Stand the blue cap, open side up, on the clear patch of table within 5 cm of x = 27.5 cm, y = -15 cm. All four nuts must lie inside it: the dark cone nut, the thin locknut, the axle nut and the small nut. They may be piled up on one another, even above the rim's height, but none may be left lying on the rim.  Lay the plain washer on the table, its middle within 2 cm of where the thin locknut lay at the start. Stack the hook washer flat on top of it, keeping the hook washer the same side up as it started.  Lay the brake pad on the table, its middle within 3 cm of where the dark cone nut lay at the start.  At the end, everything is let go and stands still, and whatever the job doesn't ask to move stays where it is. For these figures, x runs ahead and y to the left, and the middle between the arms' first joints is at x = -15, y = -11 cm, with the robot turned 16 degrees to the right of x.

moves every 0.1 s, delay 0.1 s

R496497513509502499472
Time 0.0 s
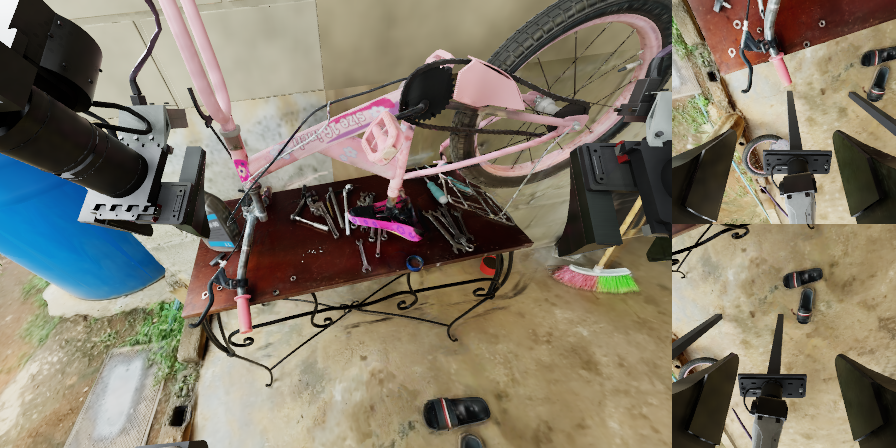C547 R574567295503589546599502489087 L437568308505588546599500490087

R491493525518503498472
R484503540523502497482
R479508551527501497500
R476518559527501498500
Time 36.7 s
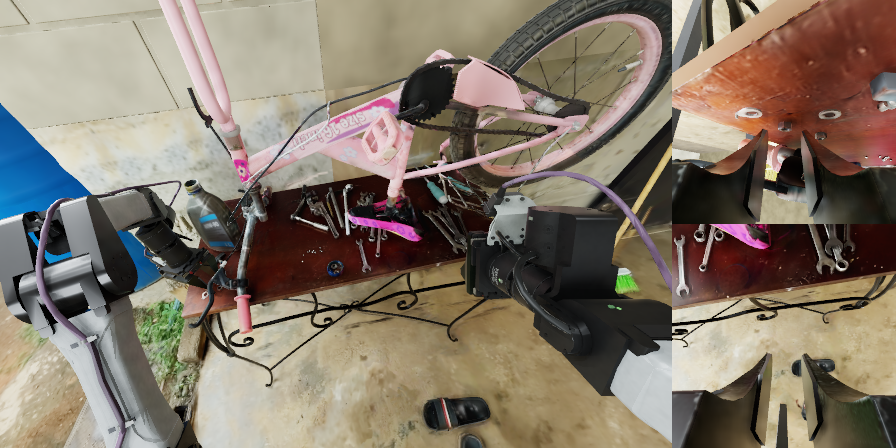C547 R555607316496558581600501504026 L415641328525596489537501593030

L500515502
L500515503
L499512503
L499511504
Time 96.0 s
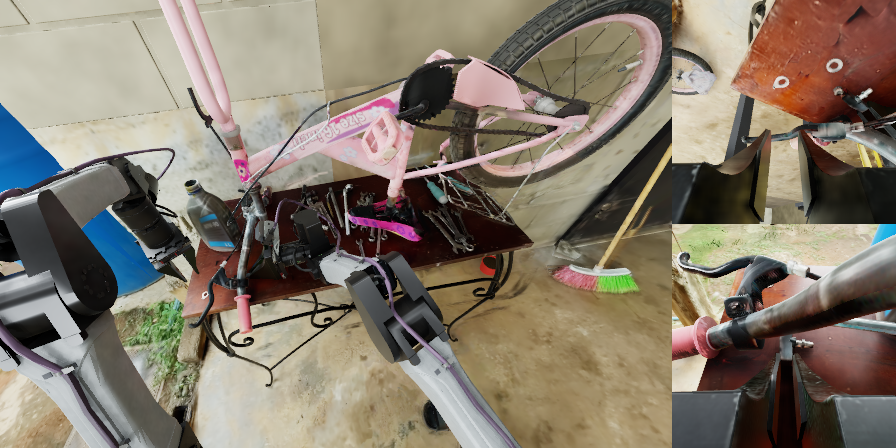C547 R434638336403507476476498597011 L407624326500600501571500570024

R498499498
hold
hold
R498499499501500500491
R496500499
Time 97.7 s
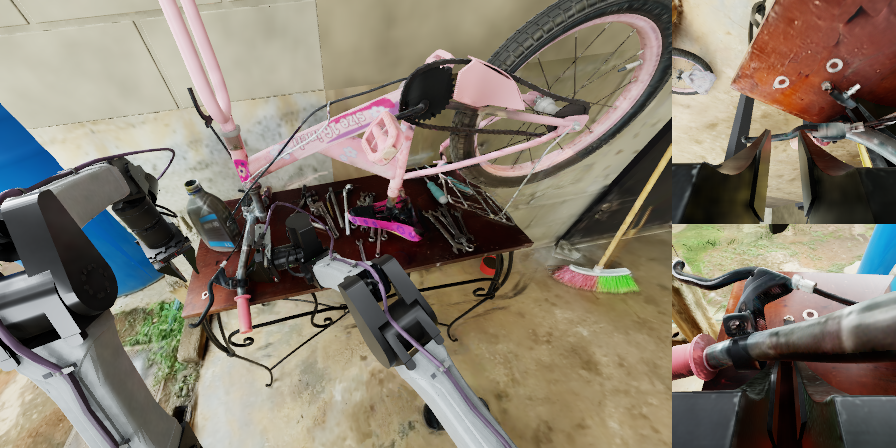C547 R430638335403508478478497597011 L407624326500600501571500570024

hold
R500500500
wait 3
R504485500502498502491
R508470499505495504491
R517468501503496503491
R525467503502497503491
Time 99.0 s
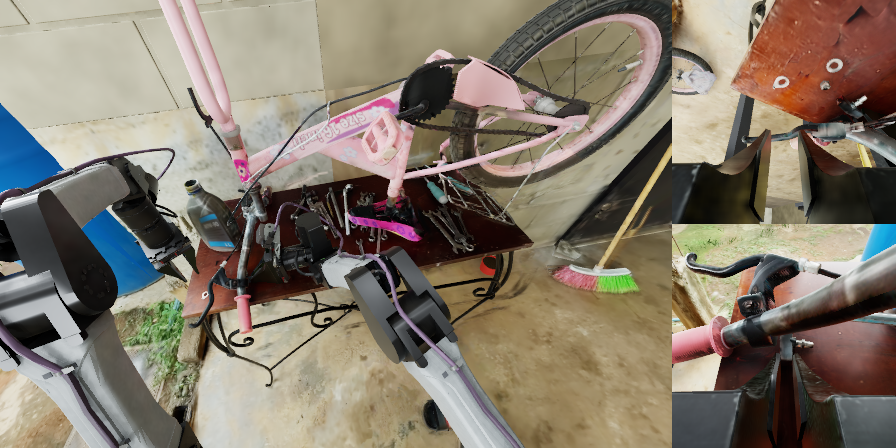C547 R437638334402509480480501598011 L407624326500600501571500570024

R544439505509522506491
R533434492509522510491
R519448480507515512491
R509463475505510511491
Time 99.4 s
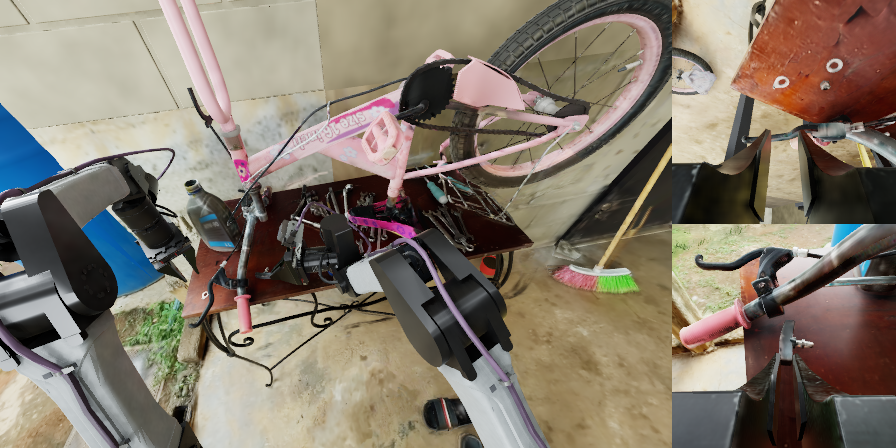C547 R452631331401511499500501600011 L407624326500600501571500570024

R501492483503505507491
R498516488500502503491
R497513501502501503491
R499518506
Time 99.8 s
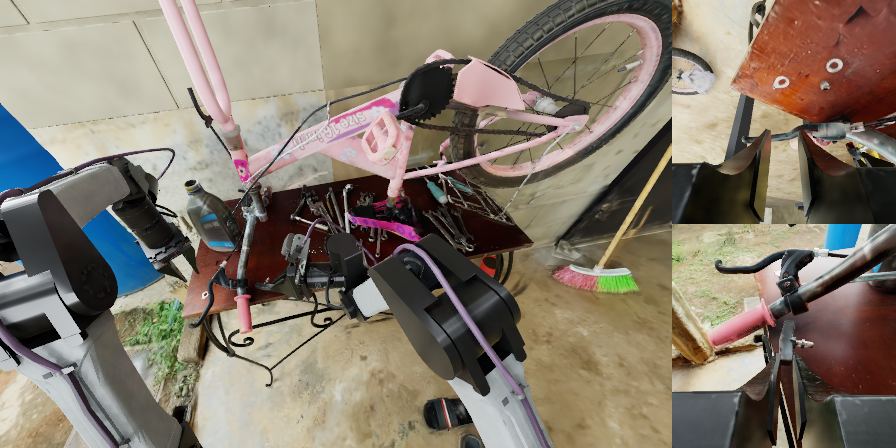C547 R453633324400507504504501600011 L407624326500600501571500570024

R504515506501502500491
R507505508503502500491
R506499509503502500491
R506499508503502500491
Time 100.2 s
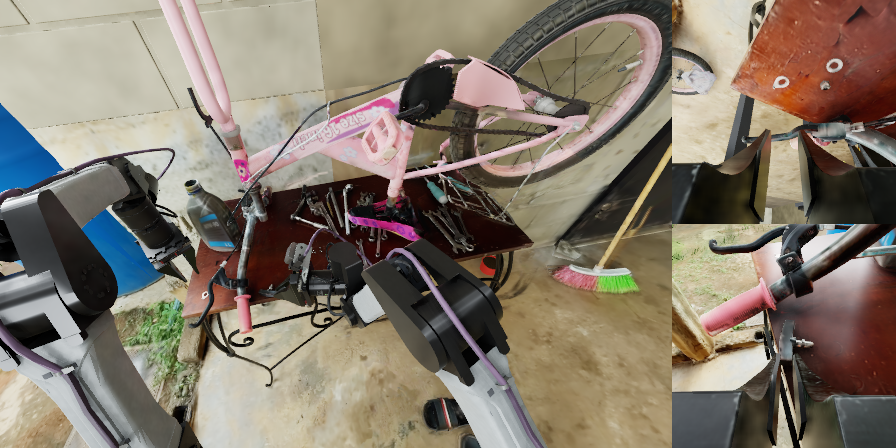C547 R453638323400508504504503600011 L407624326500600501571500570024

R504499506
R504499506
R504499506
R505499506
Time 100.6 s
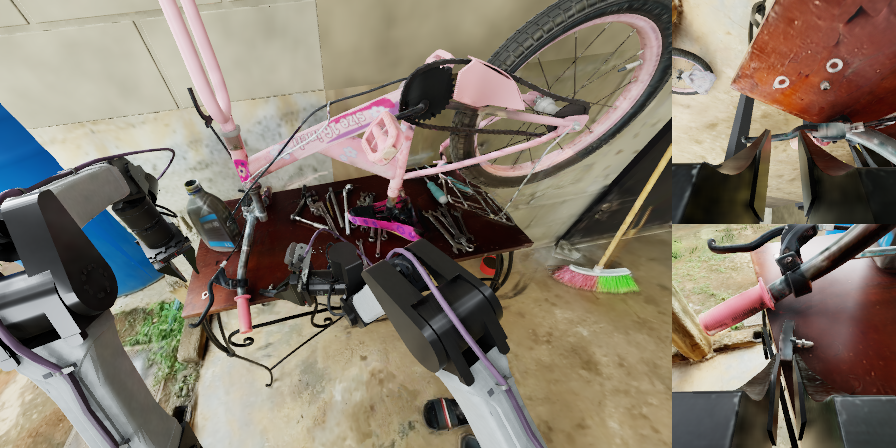C547 R453638323400508505505502600011 L407624326500600501571500570024

R504499505
R504499505
R503499504
R502499503
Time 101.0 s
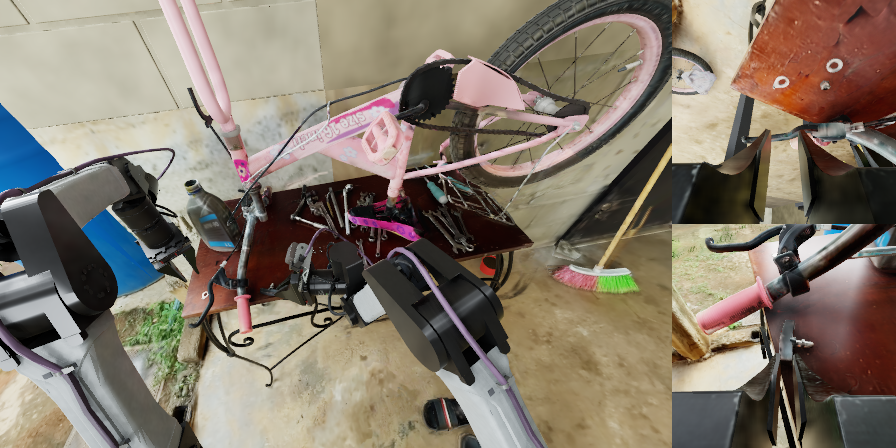C547 R454638324400508505505501600011 L407624326500600501571500570024

hold
hold
hold
R500499500500500501514 L504497499496493496500
R500499501500500501514 L507494498492485492500
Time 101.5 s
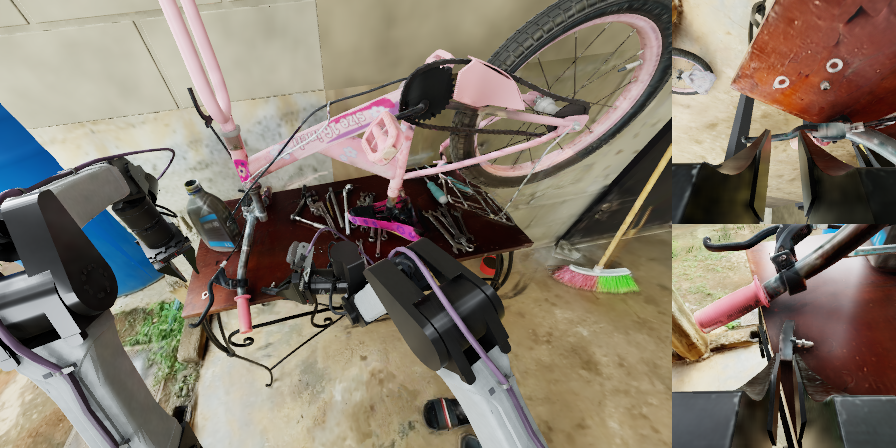C547 R454638325400508506506501600011 L407624326500600501571500571024

R500483500499500500512 L509499504489476488500
R501468499497500498500 L511508507487470484500
R512462498497502497500 L513516509486467481500
R522455496499504497500 L515518511487466479500
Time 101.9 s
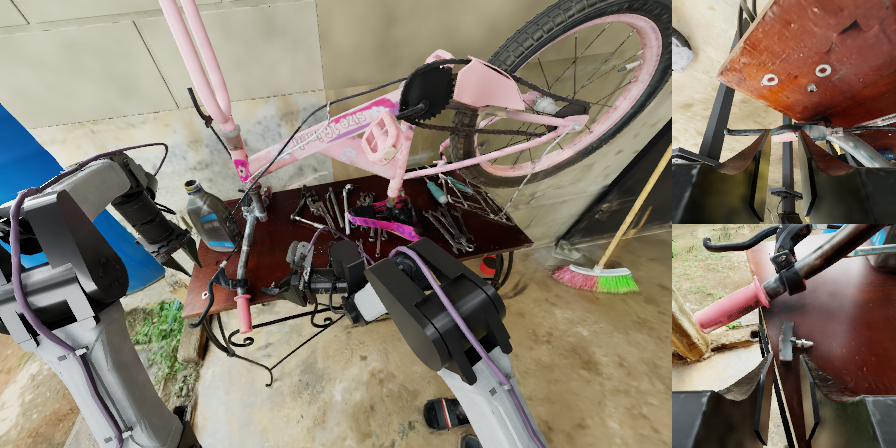C547 R454637325401509506506502600023 L408624329509599495556499583024

R543461493500507495500 L515516513491469481500
R557474490498509492500 L513513514494473483500
R570484484495511490500 L514511513500480489500
R574486481494511489500 L514512513505486494500
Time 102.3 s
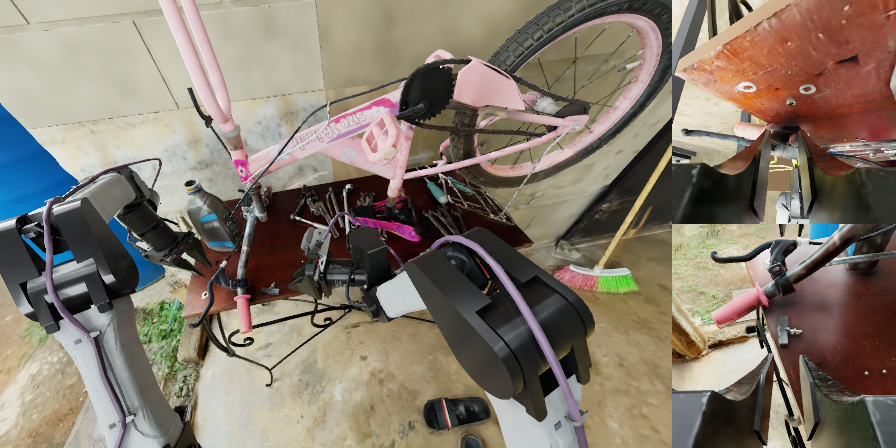C547 R468627324402513514514501599023 L410631334526596492531499595024

R574484475494509490500 L518514504504493496500
R572483471493507491500 L519509500503497498500
R571485469491507491500 L513504503503499499500
R569488465490506492500 L510504505502499499500
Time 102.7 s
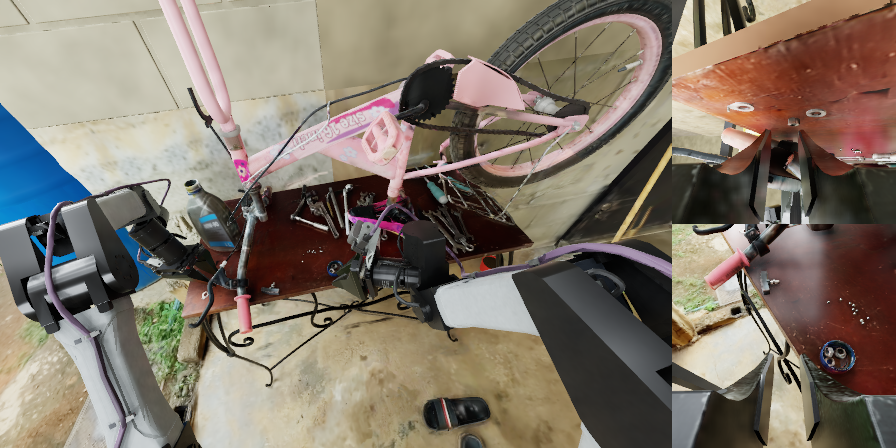C547 R494621322407522530531501595023 L415639331532594490524502597024

R567487464489506493500 L507501506
R566486462489506494500 L505500504
R564480466490506495500 L506499503
R562475469492506495500 L506499502
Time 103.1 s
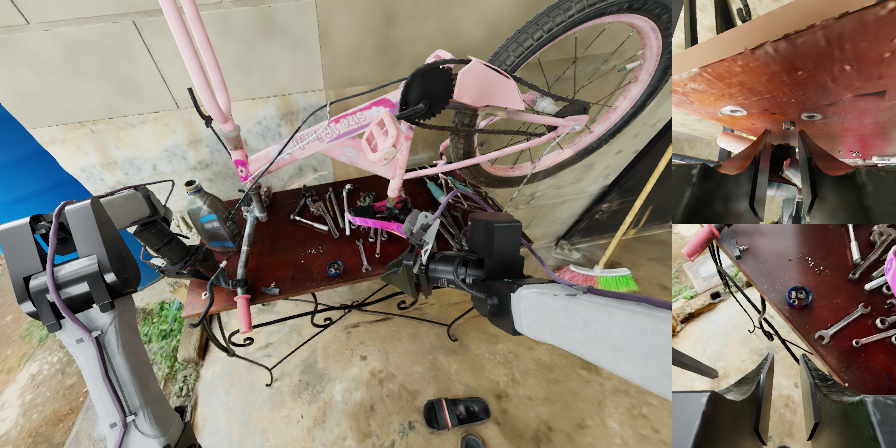C547 R519614320416531544546500589023 L415640332531595491524501597024

R556473473494505496500 L506499502
R551470476495505497500 L506499501
R540475476495504499500 L505498502
R531479478495503501500 L504498502
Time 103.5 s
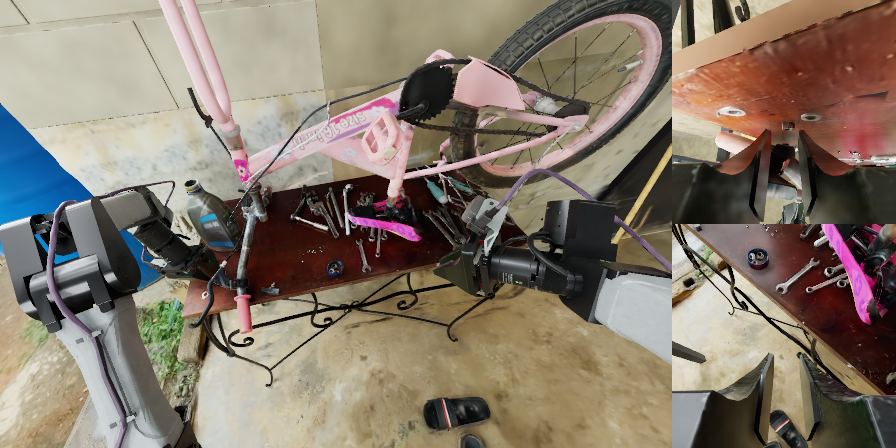C547 R543607319426539555559497581023 L416640332532594491523501597024

R520483482496501503500 L502497502
R514484488497500504500 L501497501
R504496490497499504500 L500498500
R498509491496499503500 L499498500
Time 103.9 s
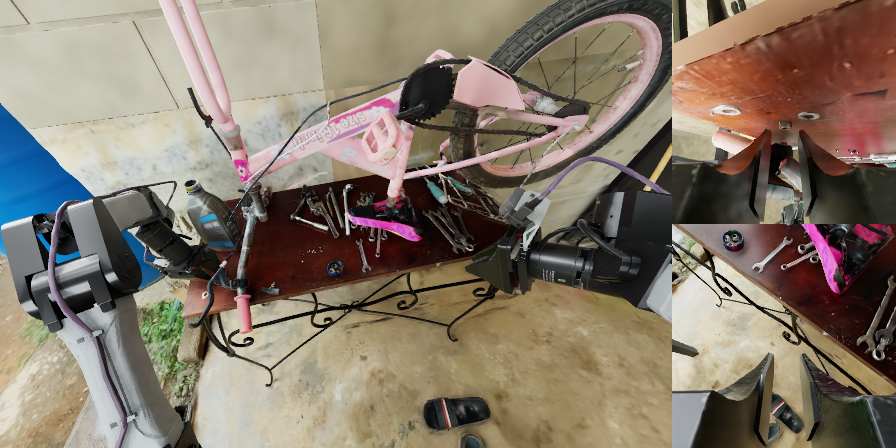C547 R555604318432542560565496576023 L417640332533594492523501597024

R492511490495498504500 L499497500
R491509490495498504500 L499497501
R492505490497498504500 L499497501
R492504491497498504500 L499497501
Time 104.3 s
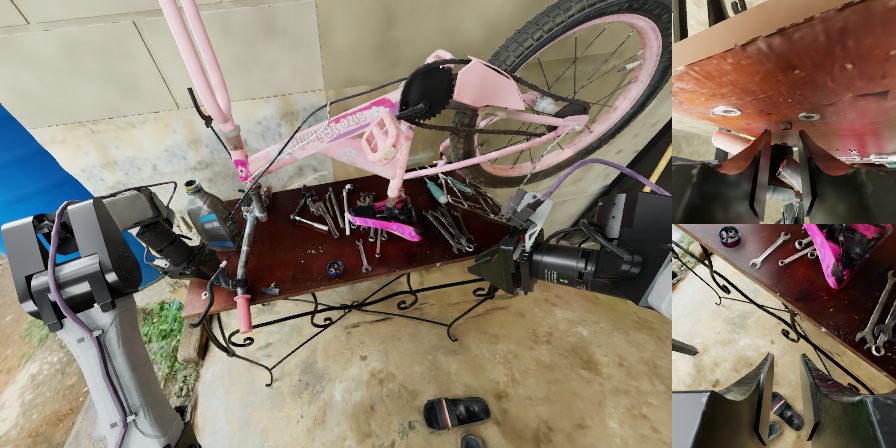C547 R556605318433543560565497576023 L417640332533594491523501597024

R492504491497498504500 L499497501
R492503491497498504500 L499497501
R492503492497498503500 L499498500
R493501493498498503500
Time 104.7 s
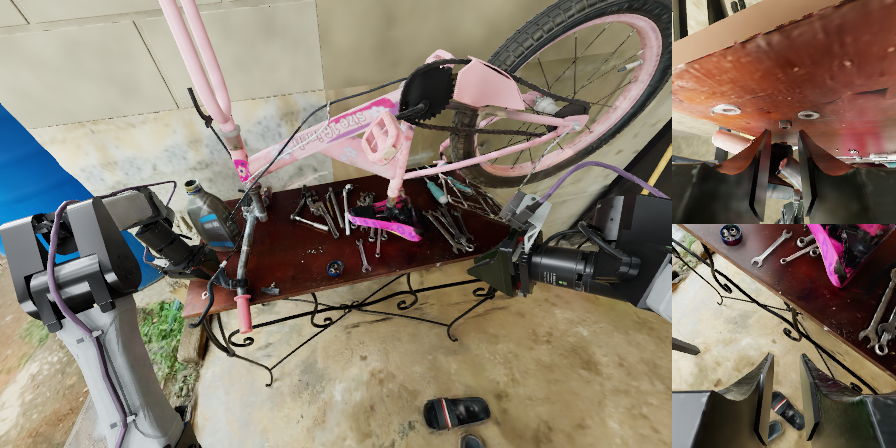C547 R556606317432543560565498576023 L417640333533594492523500597024

R494499494498498503500
R494499494499498503500
R495498496
R497498498
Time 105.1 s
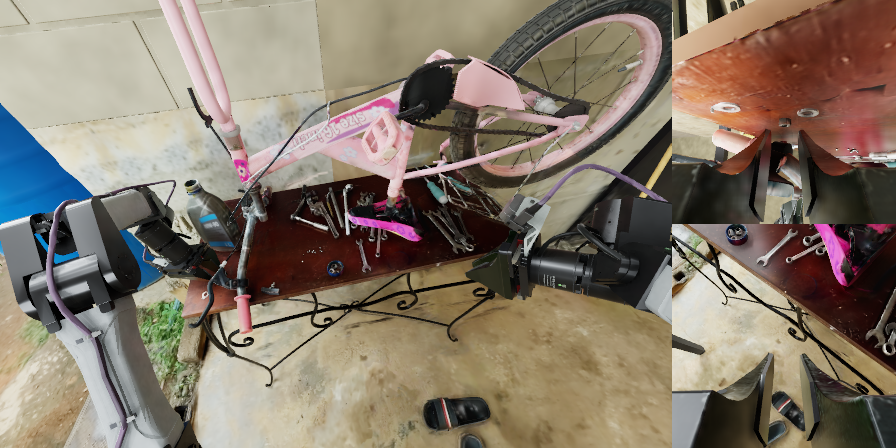C547 R555607316431543558564500576023 L417640333533594492523500597024

R498498499
R499498500
R500498500
R500498500
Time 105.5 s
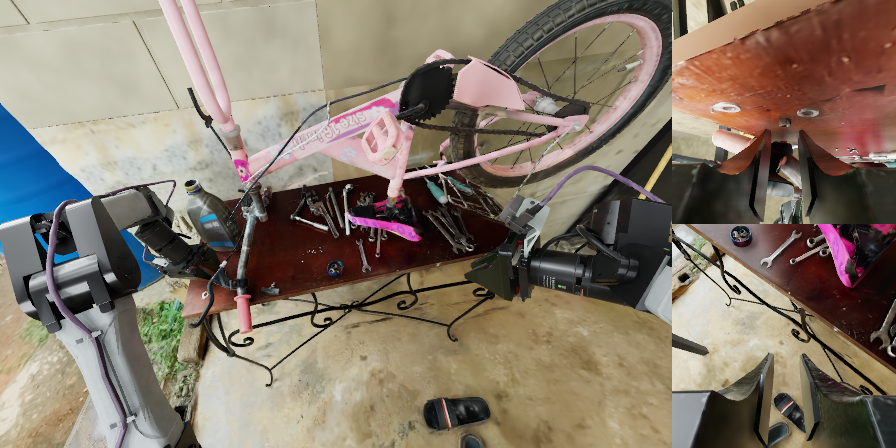C547 R554607315430542557564501577023 L417640333533594492523500597024

hold
hold
hold
hold
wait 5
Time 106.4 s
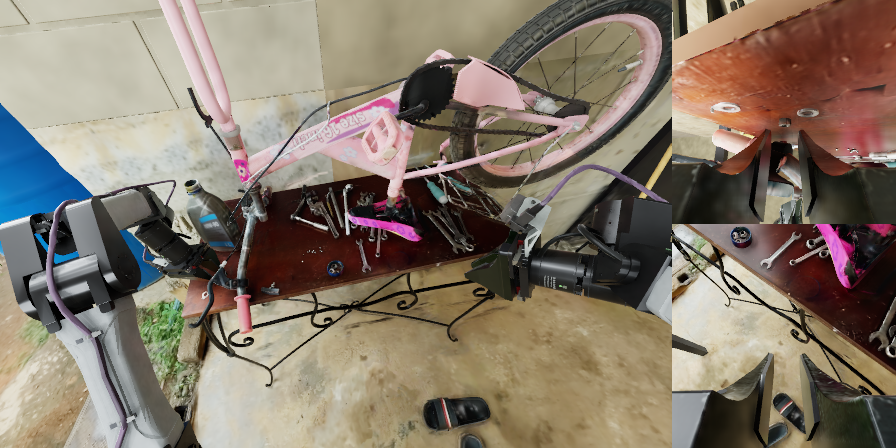C547 R554606315430542558564501577023 L417640333533594492523500597024

hold
L499503500499500499500
L499506499
L500509499498499498500
L501512499498499497500
L502513499498500497500
L502515500498500497500
L503517500497500497500
L503519499497499496500
L503521499497499496500
L504523499497499496500
L504522498496499496500
L504521497496500495500
L504520497496500495500
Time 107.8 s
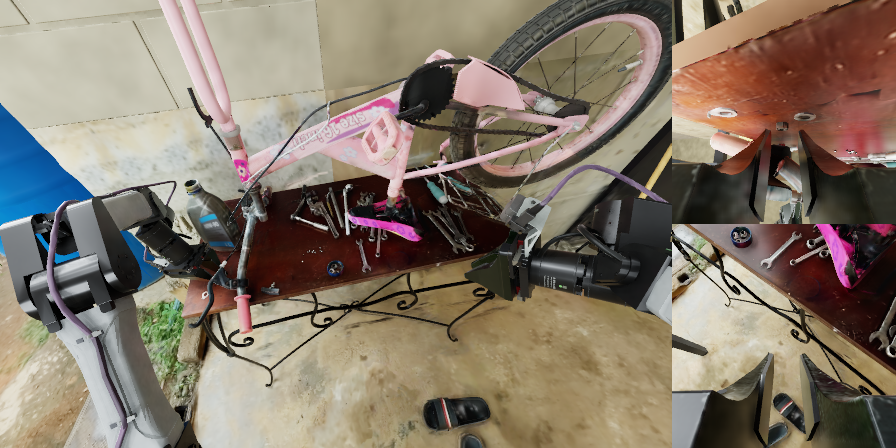C547 R554606315430542558564501577023 L417640333532594493523499597024

L504519497496500496500
L503517498496500496500
L503517498496500496500
L502514498497500497500
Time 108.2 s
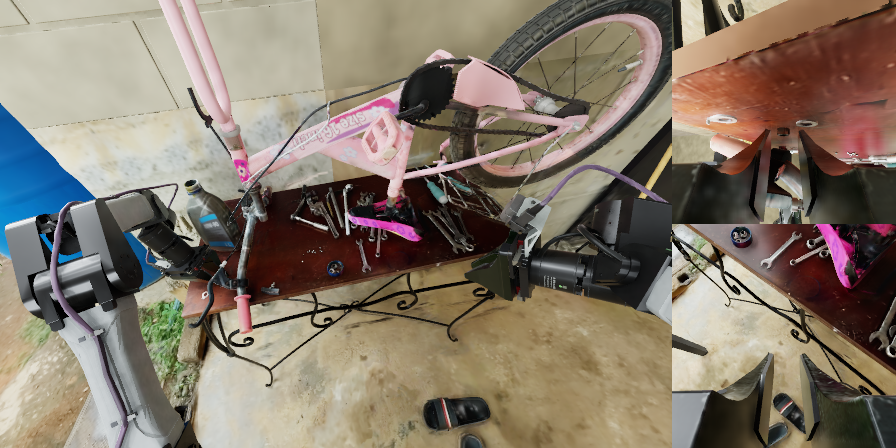C547 R554606315430542558564501577023 L418642333535593492523500597024

L500500500500500500500
L500500500500500500500
hold
hold
L500500500500500500483
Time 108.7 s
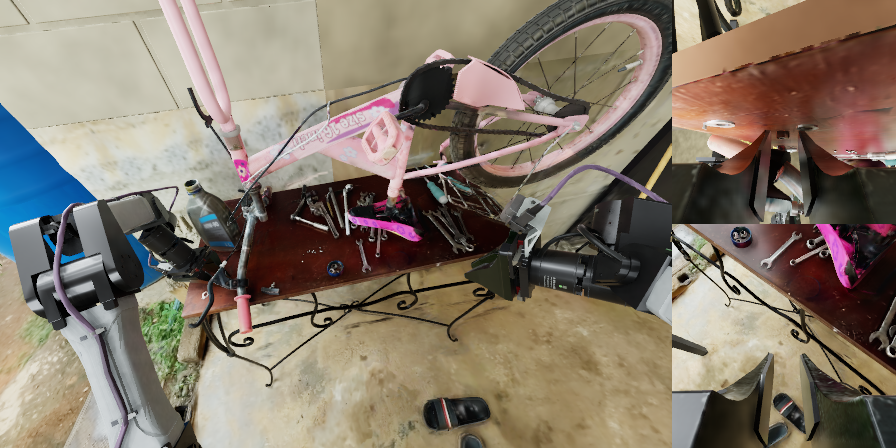C547 R554606315430542558564501577023 L418643333537593492522500598024

L500500500500500500483
L500500500500500500490
hold
hold
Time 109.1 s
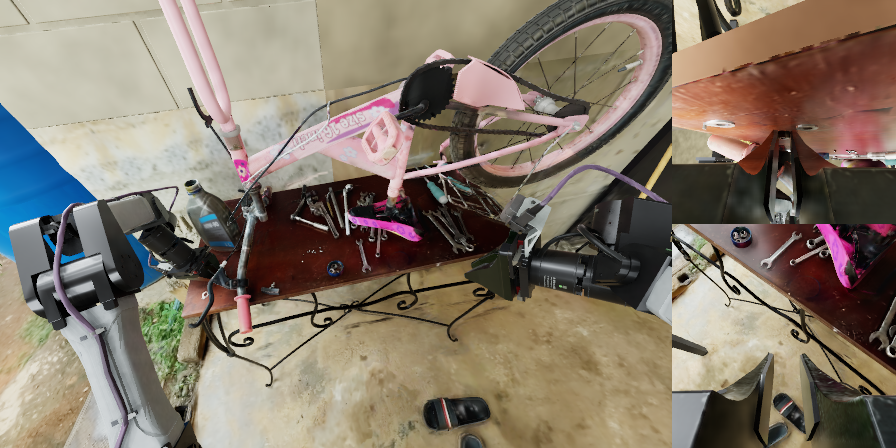C547 R554606315430542558564501577023 L418643333537593492522500598011

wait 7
L499482495498501499500
L498463490496502499500
L486458490495504501500
L473459489494505504500
L471453490498502512500
L477449489501499518500
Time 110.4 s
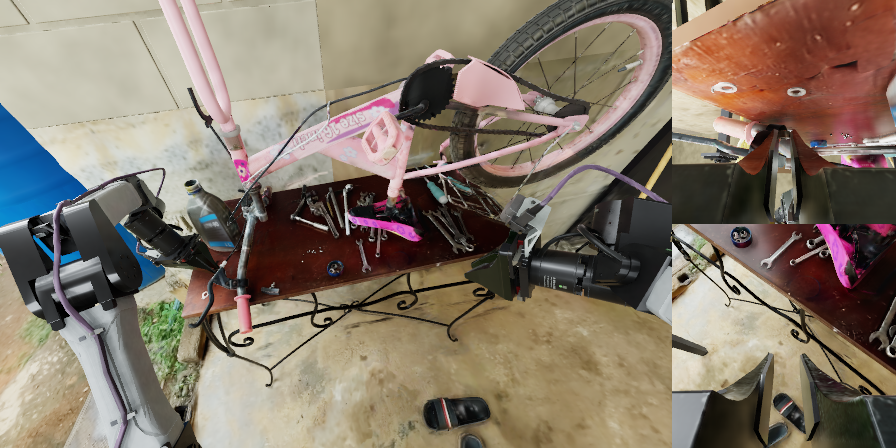C547 R554606315430542558564501577023 L413632335534594494524498597010

L499450487504495524500
L513444491510490530500
L536443484512487532500
L547448483513485533500
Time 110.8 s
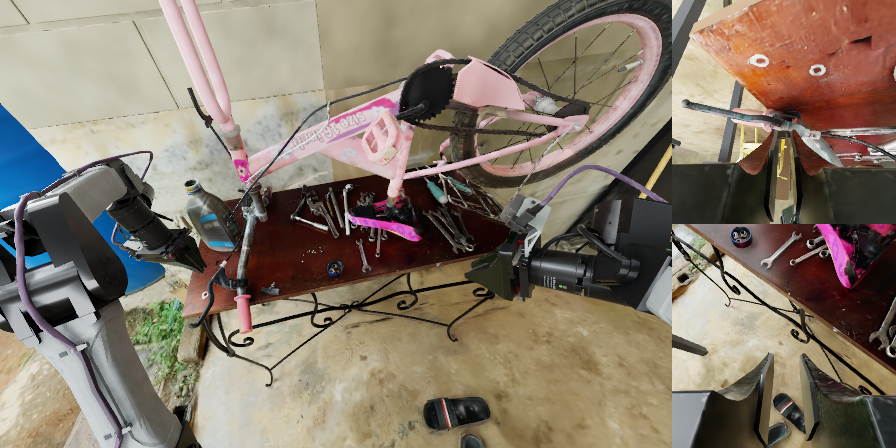C547 R554606315430542558564501577023 L414622329516599494521503598010

L554459477512483530500
L554466474511481528500
L556474471507481524500
L558479469504482521500
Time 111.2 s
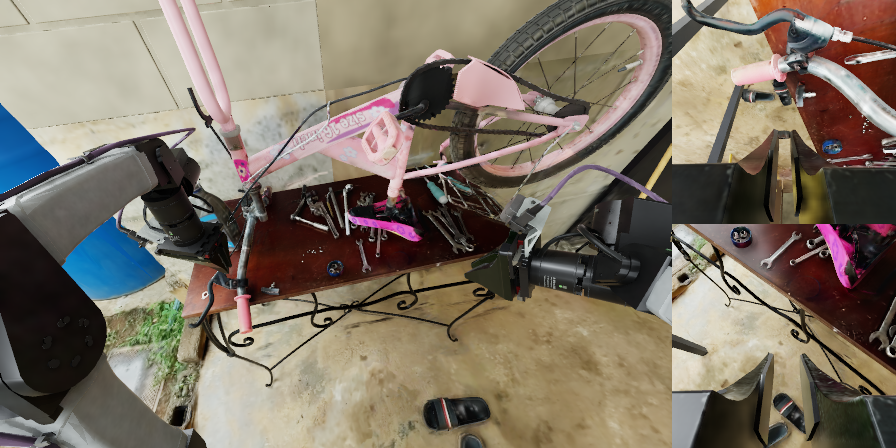C547 R554606315430542558564501577023 L438611320490600501514501599010

L565490483503485514500
L569499495502487509500
L575509516505490498500
L581516534507493489500
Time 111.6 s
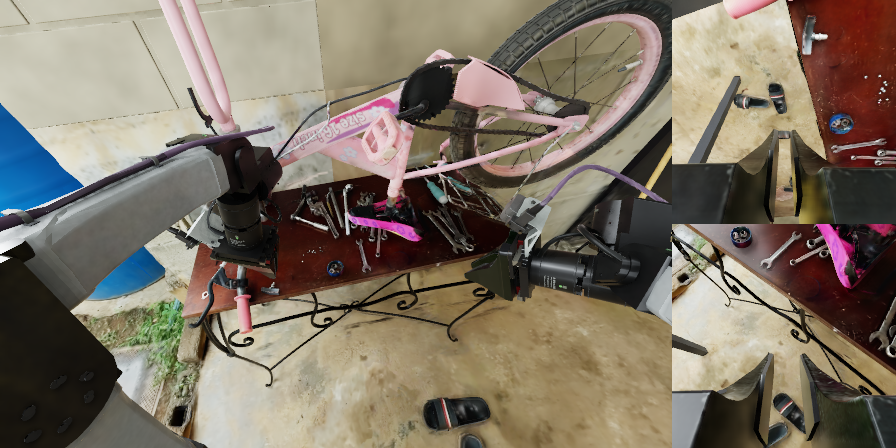C547 R554606315430542558564501577023 L464610316480598502510500599010

L576523542507495483500
L573524547507498478500
L560523546506500478500
L551522544505502479500
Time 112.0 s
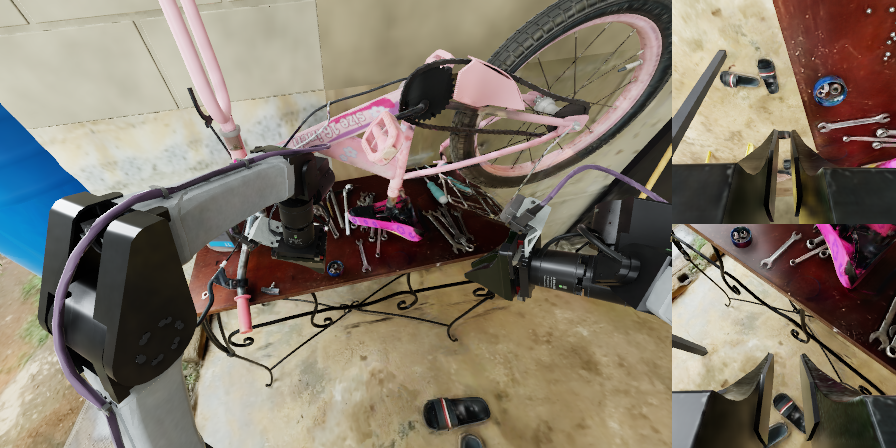C547 R554606315430542558564501577023 L486621326492600501509500600010

L536518539504503482500
L524514537504503485500
L507509534505503490500
L492505535506501494500
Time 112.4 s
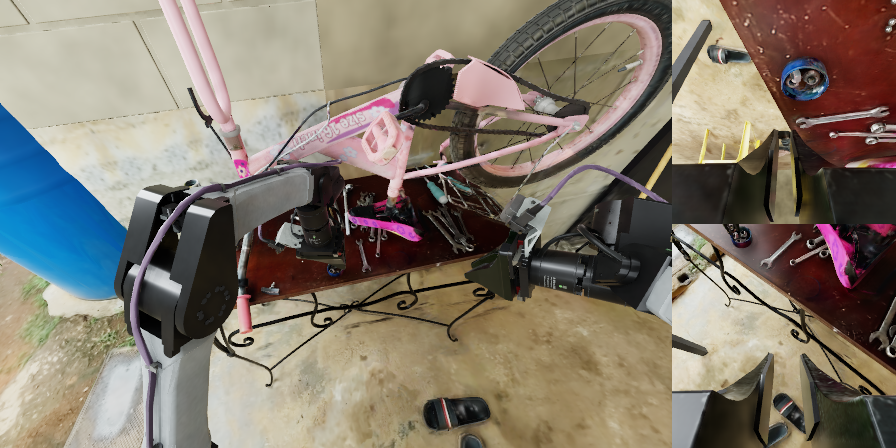C547 R554606315430542558564501577023 L495630334505600500510500599010

L487510522503500498500
L488517508500500500500
L498513501500500500500
L503509499500499499500
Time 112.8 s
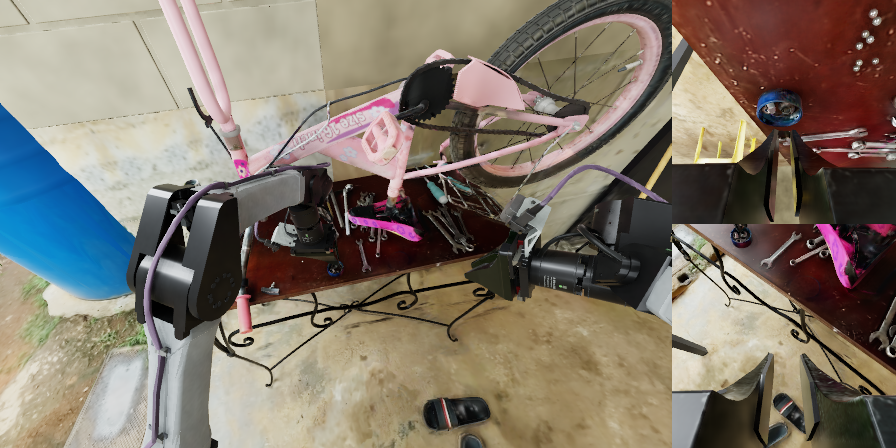C547 R554606315430542558564501577023 L491635340508600500509499600010

L505503501
L504501502
L504501501
L504501501
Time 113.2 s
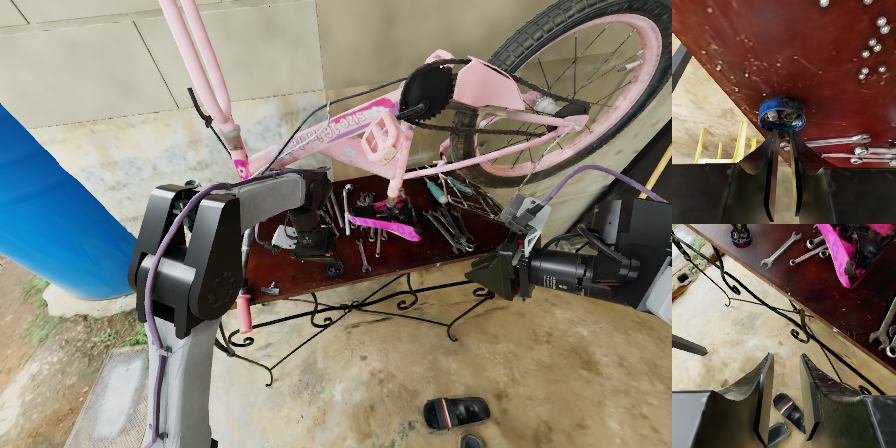C547 R554606315430542558564501577023 L490637340508600499509500600010

L503501500
L503501500
L503501500
L503500500
L502499501
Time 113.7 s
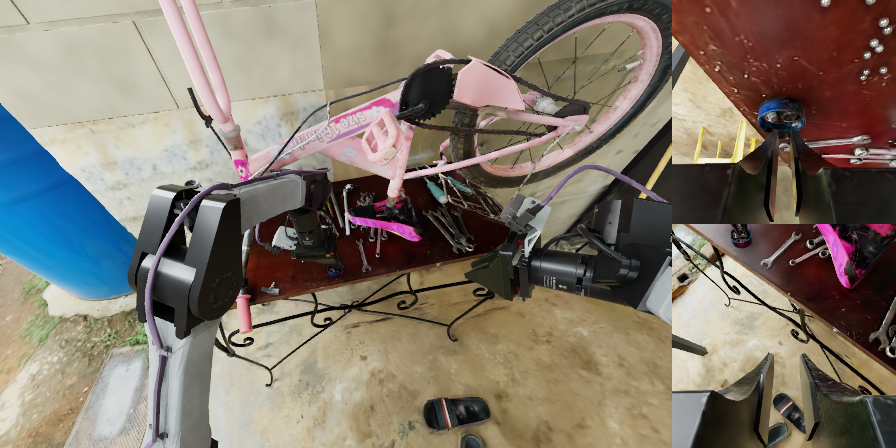C547 R554606315430542558564501577023 L491637340508600500508500600010

hold
hold
hold
L500499500500500500522
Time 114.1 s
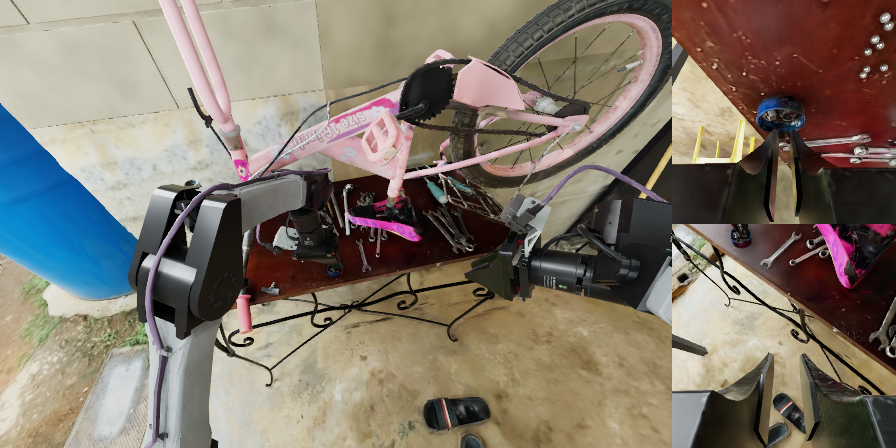C547 R554606315430542558564501577023 L491637340508600500508499600010

L500499500500500500522
L500499500500500500516
hold
hold
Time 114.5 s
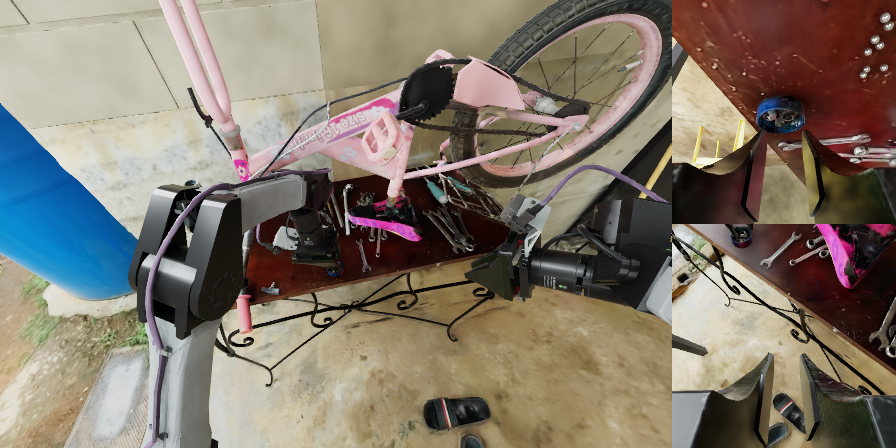C547 R554606315430542558564501577023 L491637340508600500508499600031

hold
L501478496501499501500
L503457493502499501500
L498460481502503508500
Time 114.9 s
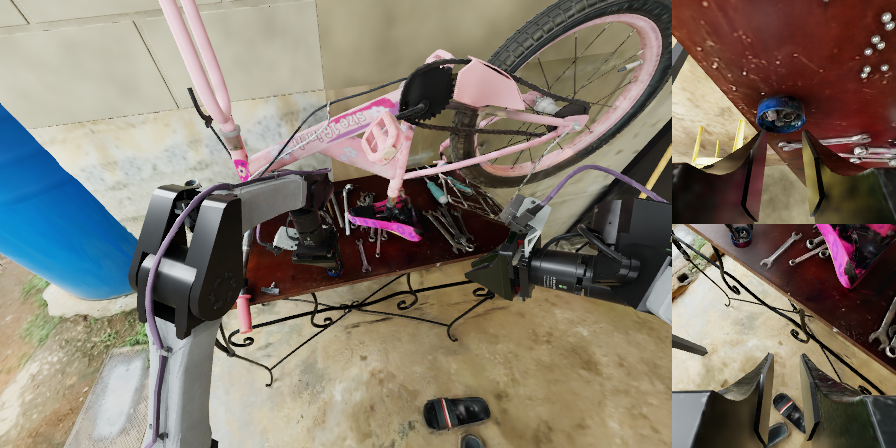C547 R554606315430542558564501577023 L492637339508600499508500600031

L493465472503506514500
L478469471505515522500
L464476473505522528500
L451477479508527533500
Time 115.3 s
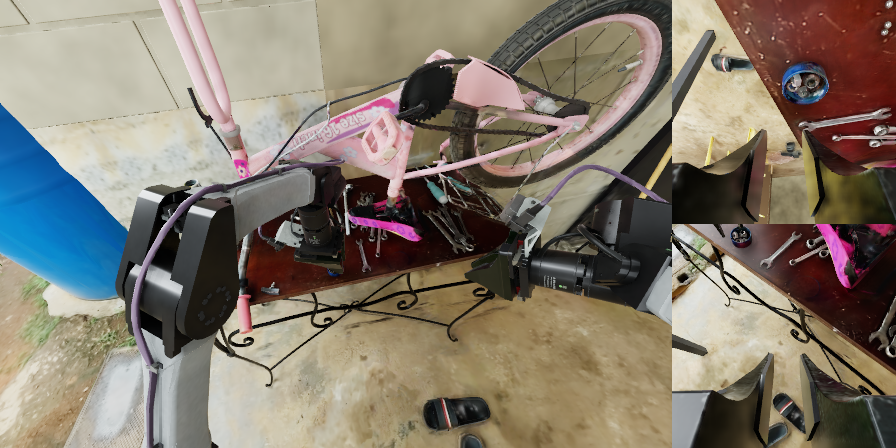C547 R554606315430542558564501577023 L493630333498600501516499599031

L445475482511531536500
L449470490517533534500
L456465501523534531500
L458464508526535528500
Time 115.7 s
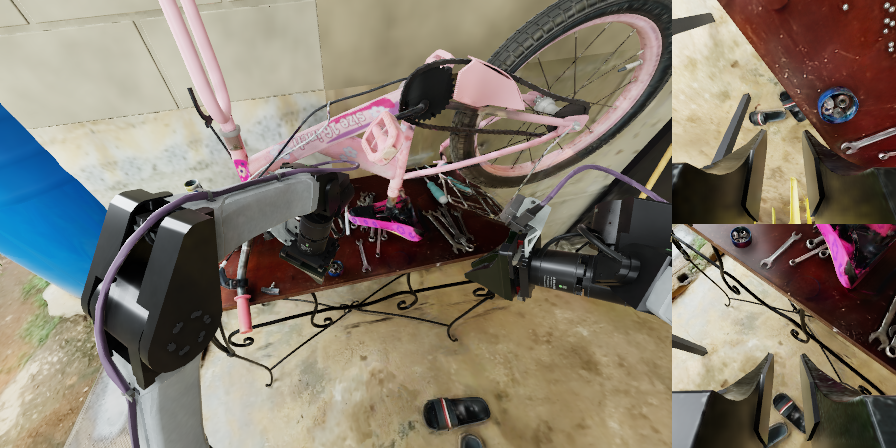C547 R554606315430542558564501577023 L482627325472595513543501590031

L459465512528536527500
L456465513527537525500
L455464515528538524500
L459463518528543519500
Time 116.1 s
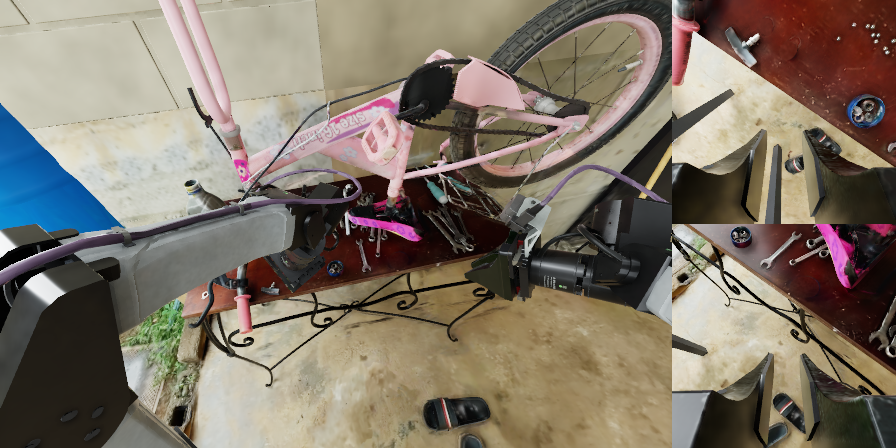C547 R554606315430542558564501577023 L469623320463583541573499568031

L463463521528547515500
L463462525527550513500
L466463526527554511500
L466465528525556509500
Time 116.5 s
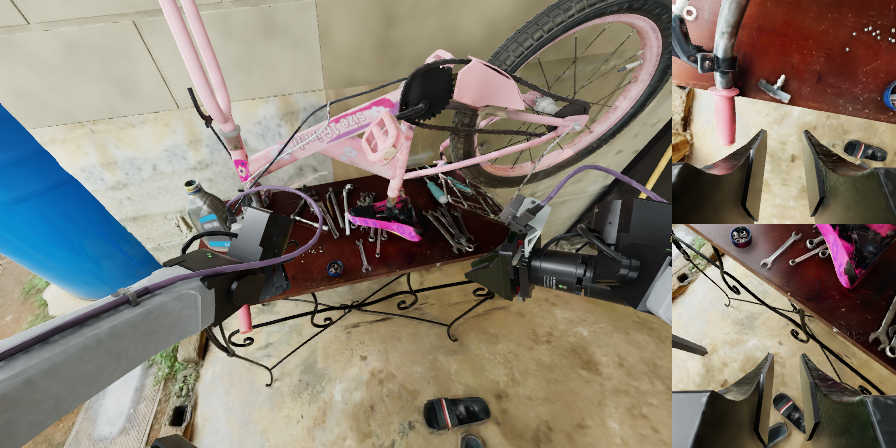C547 R554606315430542558564501577023 L454620318478571567595500532031

L466467528524558509500
L465472532519557506500
L466478532515557504500
L469483530514555501500
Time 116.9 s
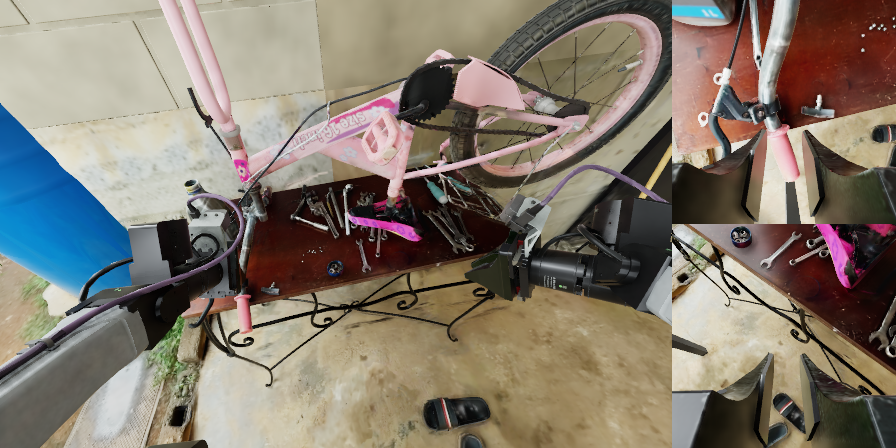C547 R554606315430542558564501577023 L435619322507564576600499491031

L470482527515554499500
L475486520516552497500
L479491515515550496500
L486498512514548494500
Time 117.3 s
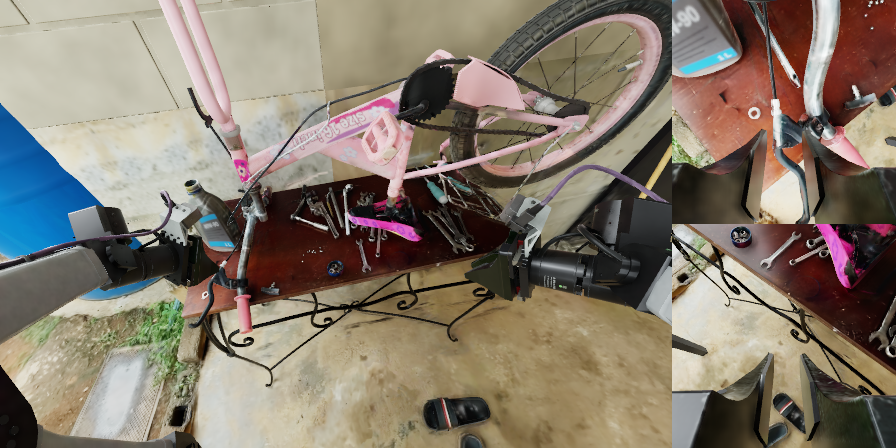C547 R554606315430542558564501577023 L419620331542560568586497450031

L490502509514545492500
L495510509512540492500
L499515508511534492500
L507520506509525494500
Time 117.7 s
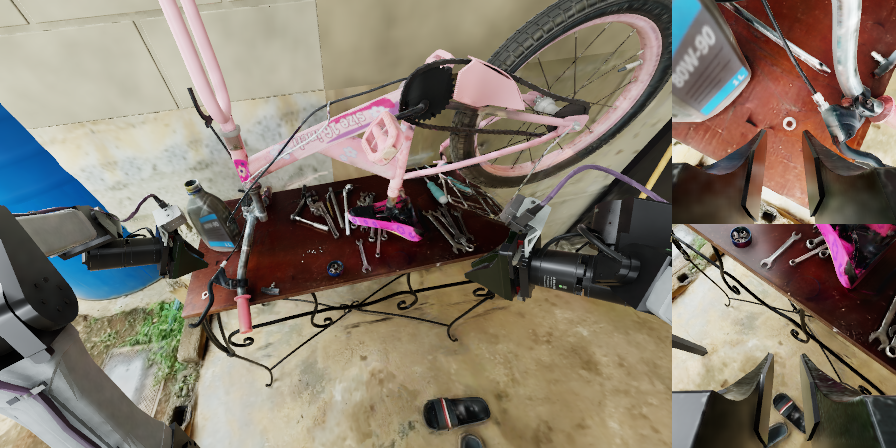C547 R554606315430542558564501577023 L410627340569553549558500419031

L512522504507518495500
L516512497506509497500
L516503496506504498500
L515505494502501496500
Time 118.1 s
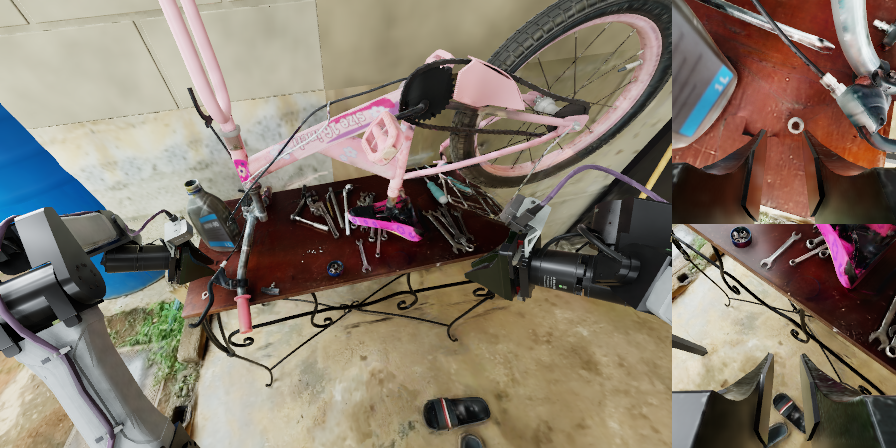C547 R554606315430542558564501577023 L411637341578550538544501410031

L509506497501500496500
L502498504503499498500
L502496503503499498500
L503496502502499497500
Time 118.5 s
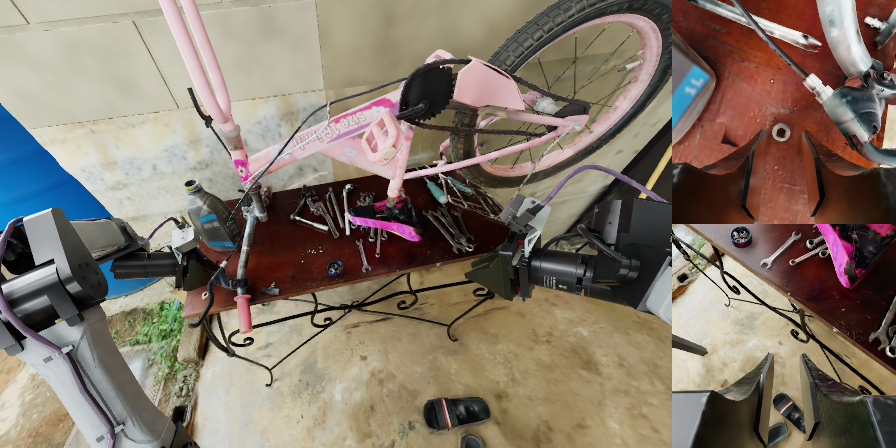C547 R554606315430542558564501577023 L414640339579549537543500410031

L504496501501499497500
L504495501501499497500
L504495501501499497500
L503495501501499497500
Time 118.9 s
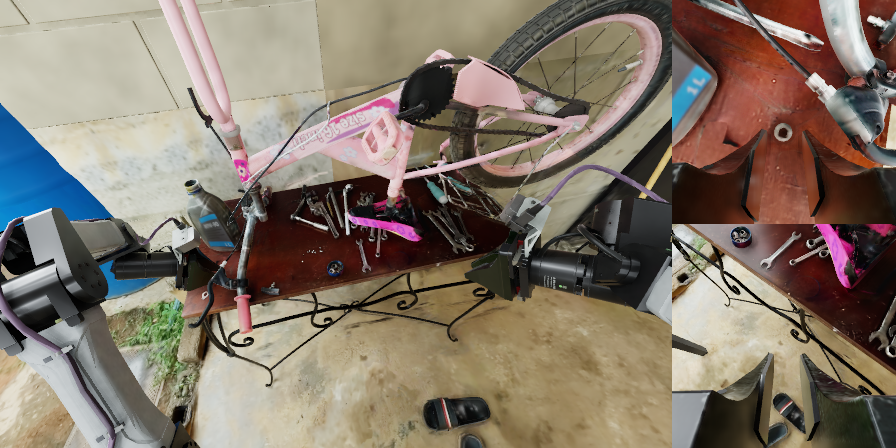C547 R554606315430542558564501577023 L414640339579549538543500410031

L502495501
L501496500
L501497500
L501498499
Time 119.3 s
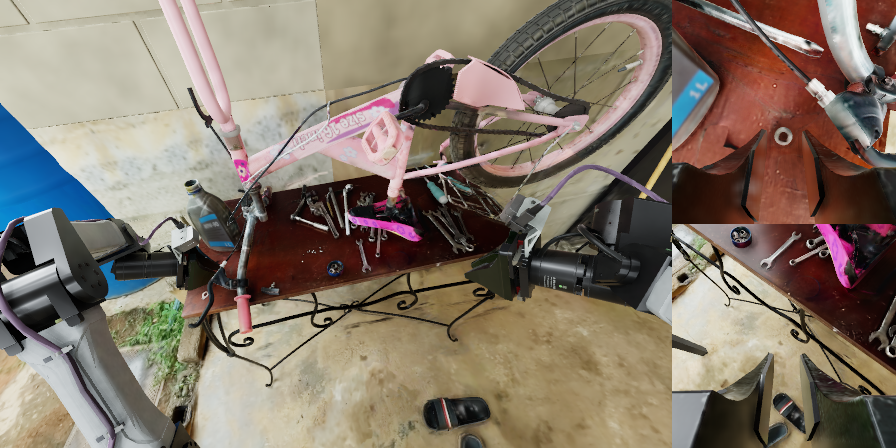C547 R554606315430542558564501577023 L414639340580547539544500410031

L500498499
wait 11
L500500500
L499502501
L499504501
L499506501
L499508501
L499510501
L499512501
L499514501
L499515502500501500500
L498517502
L498517502
L498517502
L498517502
L498517502
L498517502
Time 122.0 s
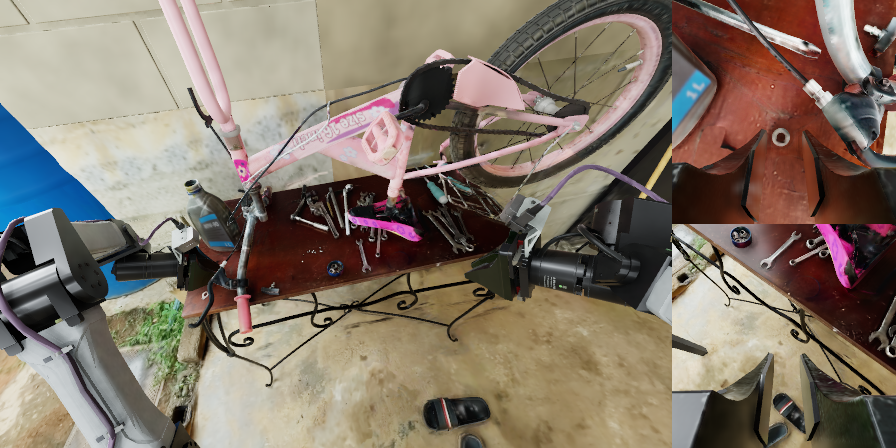C547 R554606315430542558564501577023 L415640339580546538544499410031

L498515502
L497511503
L500500500500500500500
L500500500
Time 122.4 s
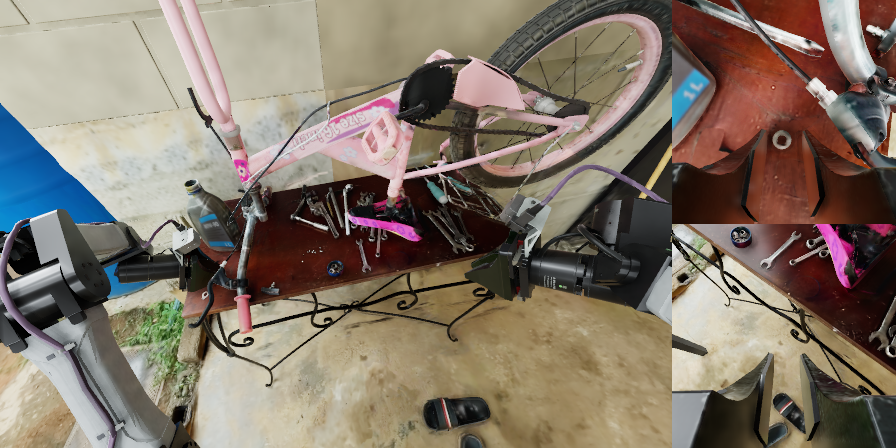C547 R554606315430542558564501577023 L415641340581544539544499410031

hold
hold
L500501499500500500492
L500501499500500501492
L500501499500500501494
